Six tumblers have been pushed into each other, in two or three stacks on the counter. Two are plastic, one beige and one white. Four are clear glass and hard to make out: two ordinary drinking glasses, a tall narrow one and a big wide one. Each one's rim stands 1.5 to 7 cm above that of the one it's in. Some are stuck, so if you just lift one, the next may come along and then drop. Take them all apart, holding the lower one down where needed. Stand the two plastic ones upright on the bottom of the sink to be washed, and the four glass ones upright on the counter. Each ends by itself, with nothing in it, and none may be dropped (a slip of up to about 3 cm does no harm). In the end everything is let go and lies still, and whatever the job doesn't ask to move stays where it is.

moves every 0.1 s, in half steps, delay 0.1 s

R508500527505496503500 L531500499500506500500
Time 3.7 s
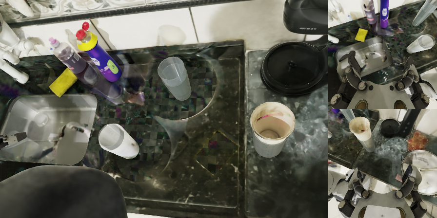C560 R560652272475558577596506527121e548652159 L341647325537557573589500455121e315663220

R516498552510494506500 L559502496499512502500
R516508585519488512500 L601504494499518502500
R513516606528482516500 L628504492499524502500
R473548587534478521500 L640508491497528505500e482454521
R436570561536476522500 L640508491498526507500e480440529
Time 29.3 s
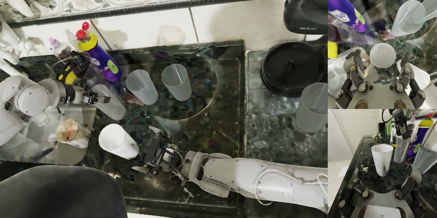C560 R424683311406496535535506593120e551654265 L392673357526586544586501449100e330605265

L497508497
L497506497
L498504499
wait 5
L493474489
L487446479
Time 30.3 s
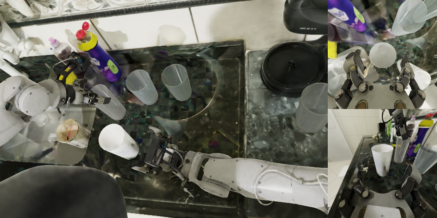C560 R424683311406496535535506594120e551654265 L391674356525587543586500449100e329605263

L494430456507508496500
L501432434510516491500
L517470409513530487509
L533504397517542484509
L542526383516548480513
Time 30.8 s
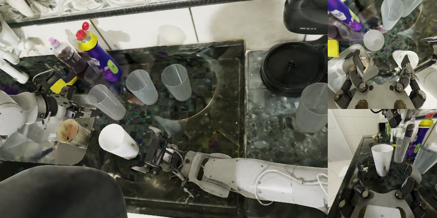C560 R424683311406496535535506594120e551654265 L392663340538582544576500435106e319614250

L543526379518550479508
L535520405514538482508
L527512434509526486500
L513504468504512493500
L504498493
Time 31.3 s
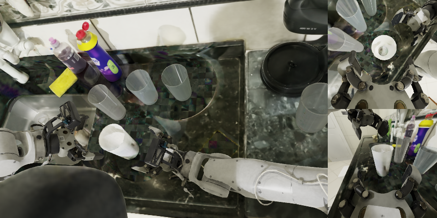C560 R424683311406496535535506594120e551654265 L401669315562571534549499413119e311642236

L499496502
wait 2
L522524513
L542550523
L545566518
L541562517
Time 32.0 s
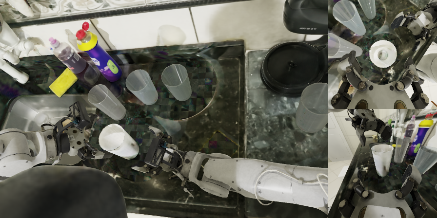C560 R424683311406496535535506594120e551654265 L407674318563569536549500413119e311637238

L521538509499500504460
L502518500499500504460
L500504500500500500471
L500502498498500500484
L500492498498500500484
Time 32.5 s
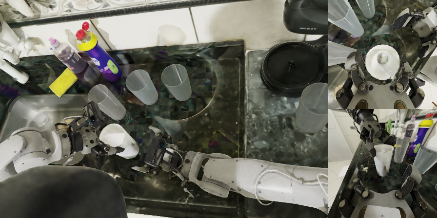C560 R424683311406496535535506594120e551654265 L411680320562570536549501413095e313627244

L500482498500500500484
L500470502
L503462503
L501474504
L500488502
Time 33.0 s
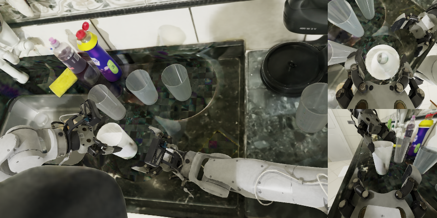C560 R424683311406496535535506594120e551654265 L411676320562570535549500413095e313627244

L500494502
L500494502
L500496502
L500496502
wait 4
L489482505500498500490
L475464508500494500490
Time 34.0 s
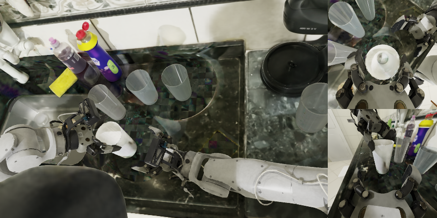C560 R424683311406496535535506594120e551654265 L410674320562570535549500413095e312628243

L438454523502482500490
L409454534502474500490
L387458544501468498490
L375464546501466498490
L370478548501462498490
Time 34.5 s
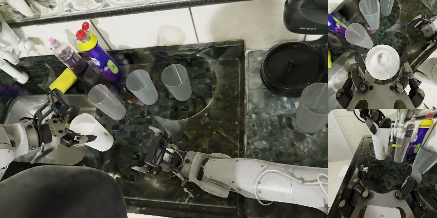C560 R424683311406496535535506594120e551654265 L389665327553571546565500424095e311642236

L368488548501462498490
L367496546501464498490
L365502545500464498490
L364504543500462498490
L364502543500462500490
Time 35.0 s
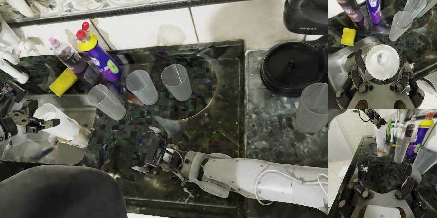C560 R424683311406496535535506594120e551654265 L354662340536570562586501449095e312653232

L366516542498464500490e497484495
L368528542498464499490e495478497
L377558536498466500490
L387578533498470500490
L404606527496474499490
